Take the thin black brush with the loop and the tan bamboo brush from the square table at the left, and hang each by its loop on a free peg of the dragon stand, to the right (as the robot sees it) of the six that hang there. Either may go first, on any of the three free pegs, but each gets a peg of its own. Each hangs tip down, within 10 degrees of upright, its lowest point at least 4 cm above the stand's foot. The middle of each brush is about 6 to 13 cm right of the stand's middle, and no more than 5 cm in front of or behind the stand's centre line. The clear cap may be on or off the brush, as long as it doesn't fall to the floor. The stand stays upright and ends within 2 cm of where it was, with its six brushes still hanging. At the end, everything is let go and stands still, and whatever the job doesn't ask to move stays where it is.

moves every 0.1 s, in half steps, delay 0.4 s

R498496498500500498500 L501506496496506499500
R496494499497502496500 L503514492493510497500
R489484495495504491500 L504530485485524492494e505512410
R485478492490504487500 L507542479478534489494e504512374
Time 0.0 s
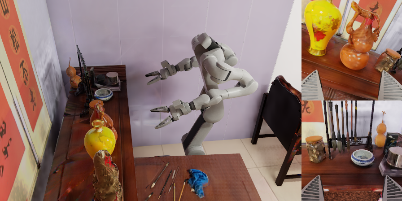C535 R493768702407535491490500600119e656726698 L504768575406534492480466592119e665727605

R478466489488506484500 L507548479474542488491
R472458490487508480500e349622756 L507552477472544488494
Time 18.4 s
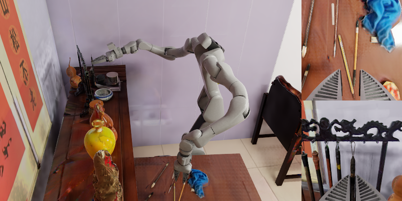C535 R388733709408525470469500595008e542741745 L546839507498600503595503468036e609697519

hold
hold
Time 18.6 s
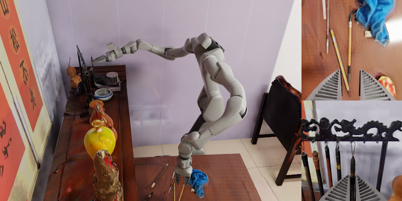C535 R388733709408525470469500595008e542741745 L548840504502600501594499466036e607697519

hold
R489502495 L500514502
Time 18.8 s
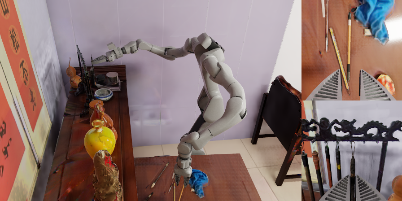C535 R388733709408525470469500595008e542741745 L546840504501600501594500466036e607698519

R478504489 L500528500
R468500486 L495548493
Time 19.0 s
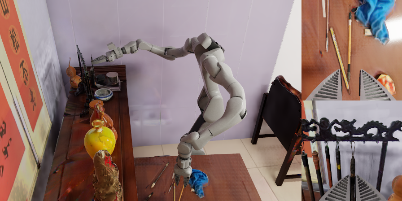C535 R388733709408525470469500595008e542741745 L546839504501600501594500466036e607698519

R463498485500502500493 L490560489e470538502
R468496486 L482552484e486552502
R475494492 L460548492501500508492
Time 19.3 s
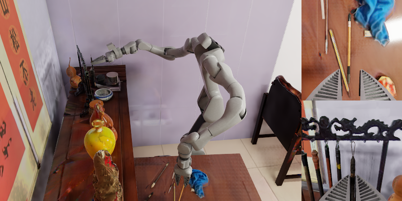C535 R386735708408525470469500595008e541741744 L548843505501600501594499466036e605699519

R477496495 L467556493501500506492
R479496493 L468552490e494566511
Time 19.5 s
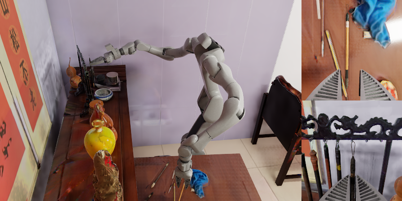C535 R382735707408526470469500595008e538741742 L551851505504600501594497465036e603702519

R483496494 L465536493499498506500e504556512
R485496496 L482536505
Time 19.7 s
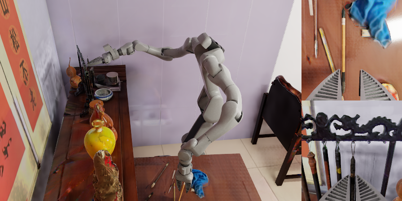C535 R380735706408526471470500595008e536740740 L550857505503600501594498465032e601707520

R488498498 L494534503
R488498498 L492528499
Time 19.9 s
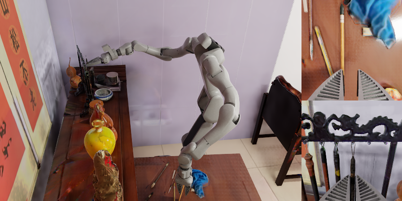C535 R378736705408526471470500595008e534740739 L548862503502600500593498464027e599713521

R490498497 L492524499
R493496497 L494516499
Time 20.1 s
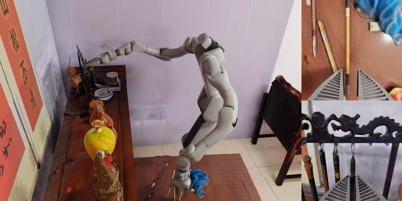C535 R376735704408525471470500595008e533739738 L547866503502600500594499465027e599718522

L494512499
L498512498
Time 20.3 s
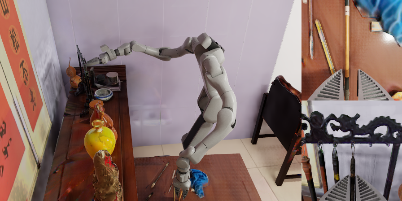C535 R375735704408525471470500595008e532739737 L547869503501600500594499465027e598720522

L498512500
L500512500
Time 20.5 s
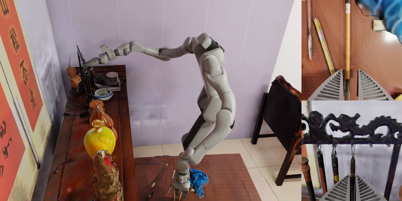C535 R374735704408525471470500595008e531739737 L546871503501600501594499465027e598722523

L500510500
L500510500
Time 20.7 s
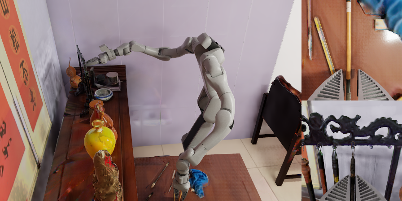C535 R374735704408525471470500595008e531739737 L546872503501600500594499465027e597723523

L500510498
L500506498
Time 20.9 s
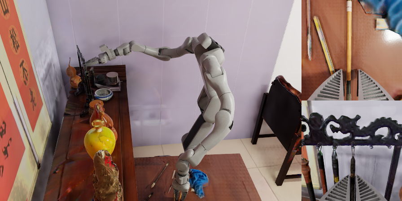C535 R374735704408525471470500595008e531739737 L546873503501600500594499465027e597724523

hold
hold
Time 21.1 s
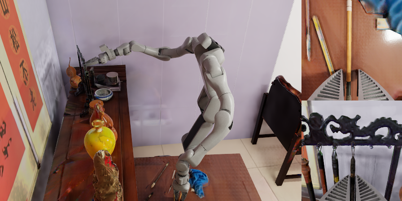C535 R374735704408525471470500595008e531739737 L546874503501600500594499465027e596725524

hold
R496502501 L500502500500500500473
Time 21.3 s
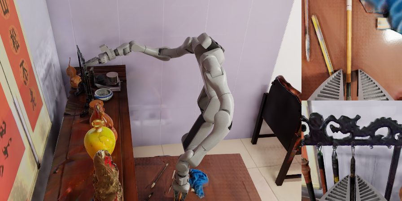C535 R374735704408525471470500595008e531739737 L546874503501600501594499465027e596725524

R492502499 L500502500500500500473
R489498495 L502492498500498500492
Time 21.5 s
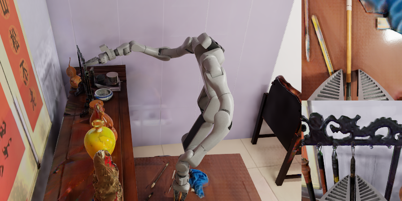C535 R374735704408525471470500595008e531739737 L546874503501600501594499465027e596725524

R489494494 L502480498500498500493
R489494495 L504470497500500500493
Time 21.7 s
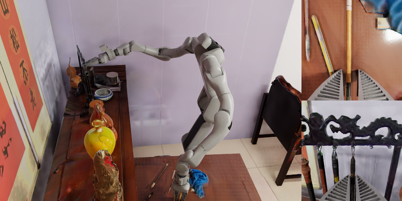C535 R374735704408525471470500595008e531738736 L546875504501600501594499465009e596725524

R492496497 L506470499498502500493
R493496497 L508474499
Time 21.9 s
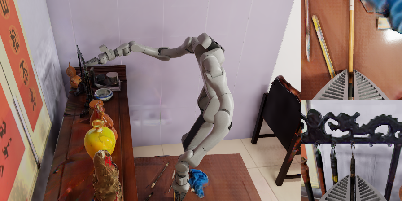C535 R373736704408526471470500595008e530738736 L546874504501600501594500465008e596725524

R495498497 L510480501
R497498496 L510484499
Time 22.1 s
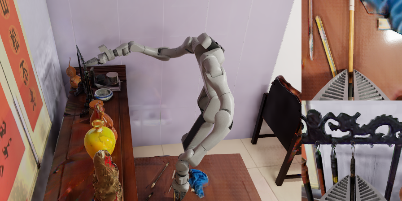C535 R372736703408526471470500595008e530738735 L545871503500600501594500466008e597723523

L506488499
R498498498 L504490499
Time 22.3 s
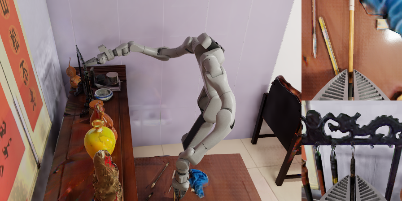C535 R371736703408526471470500595008e529738735 L545868503500600500594501465008e598720522

R496498499 L502488500
R494498499 L502486500e512502500
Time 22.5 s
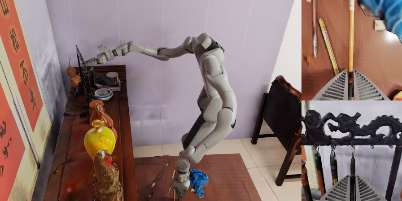C535 R371736703408525471470500595008e529737735 L546867503500600500594500465008e599719522

R493500497 L504488501e514504502
R496498499 L509496509
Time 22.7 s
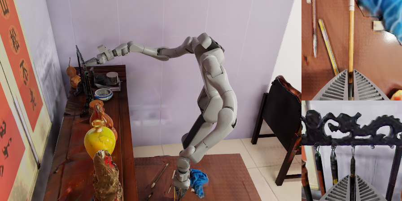C535 R371736703408525471470500595008e529737735 L546866503500600500594500465008e600718522

L509500507
L505500503
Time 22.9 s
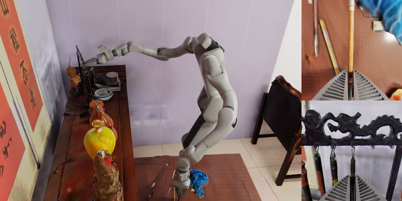C535 R371736703408525471470500595008e528737734 L545864502500600499594500465008e600718522

L503500504
hold
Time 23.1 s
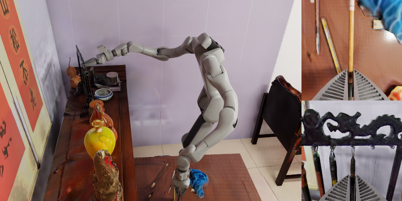C535 R370736703408525471470500595008e528737734 L546864503500600500594500465008e602718522

hold
hold
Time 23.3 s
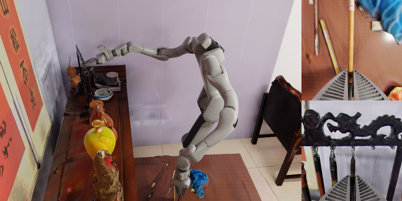C535 R370736703408525471470500595008e528737734 L546864503500600500594500465008e602718522

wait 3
R500500500500502500514 L493484507503498504493
R500500500500502500514 L488470514505494505493
R517502504500500500513 L482440529510490513493
R534504511 L476414544513488520493
R569512518495502497500 L488406556517488520493e594466509
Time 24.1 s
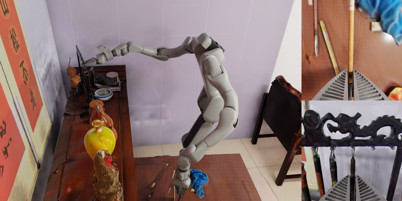C535 R370735703408525471470500596008e528737734 L545862504499600501594501466008e603717522

R598518518493504497500 L496408567519484519493e604486519
R617542487485508492500 L486400569520482523493
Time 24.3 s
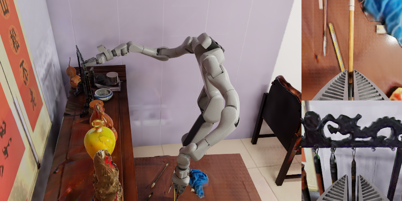C535 R371734702407524471470500595020e529738735 L540855506492600504595508470008e606713521

R627560453472512488500 L479398568520482523493
R629568429464512487506 L473398563520482523493
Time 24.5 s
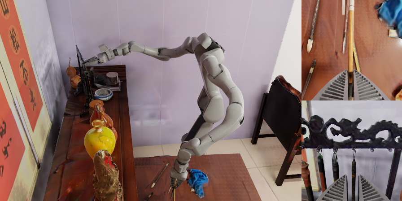C535 R376732704407523471471501596021e533740738 L535843511483598509595519474008e615709521

R629568425462514487506 L462394560520482525493
R629564425460516488506e616584405 L448398560520482527493
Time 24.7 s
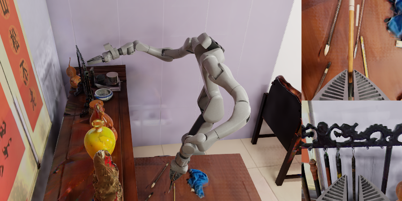C535 R387733706406522474474506596021e541745739 L531832517473595514594529481008e625708524

R627554427458516490500e624572395 L434406560520482529493
R625550429458516490500 L413414557521480531493
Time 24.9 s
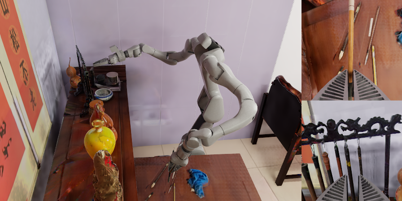C535 R399737699406522476479518596023e551753736 L528820524464591519592538489008e633707527

R624550436458518488500 L399418553521478531493
R626550435458518488505 L384434551521480531493
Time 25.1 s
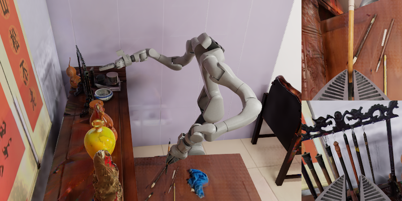C535 R411742692405522478486531594027e562761728 L523810530454586523588548497008e639708530

R625548440460518490505 L376444548519482532493
R619548444462518489506 L367452545518482530493
